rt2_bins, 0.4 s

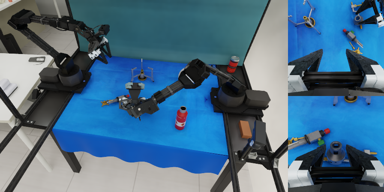R -121 56 54, 82 24 -51, 23 -97 -8, 49. L -1 212 227, 0 -58 -81, -100 2 -1, 55. Camera -819 -128 792, 70 13 -70, 17 -99 -1

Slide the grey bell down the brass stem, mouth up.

0 129 128 128 128 128 128 220 128 128 128 128 128 128 3
